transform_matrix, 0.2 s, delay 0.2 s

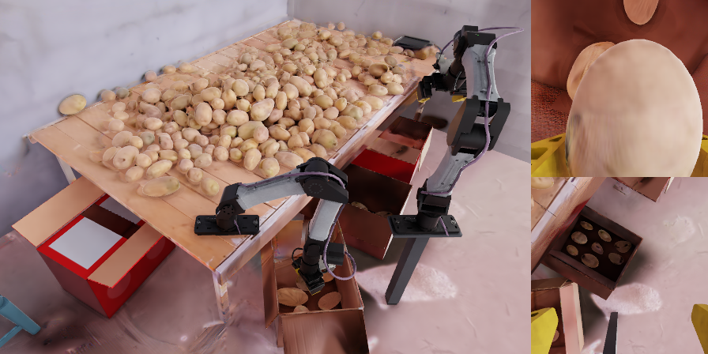R 269 -360 750, 44 -2 -90, -1 -100 2, 94. L -41 47 203, -1 3 -100, -89 -46 -1, 66. Camera -747 198 1325, 75 -1 -66, -1 -100 0
right matrix: 0.896 -0.008 0.444 0.269 0.001 -1.000 -0.020 -0.360 0.444 0.018 -0.896 0.750; gripper: 0.094
left matrix: 0.463 -0.886 -0.006 -0.041 -0.886 -0.463 0.027 0.047 -0.027 -0.007 -1.000 0.203; gripper: 0.066

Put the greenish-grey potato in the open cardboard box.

right matrix: 0.896 -0.008 0.444 0.269 0.000 -1.000 -0.020 -0.360 0.444 0.018 -0.896 0.750
left matrix: 0.456 -0.890 0.005 -0.043 -0.890 -0.456 0.008 0.040 -0.005 -0.008 -1.000 0.193; gripper: 0.024
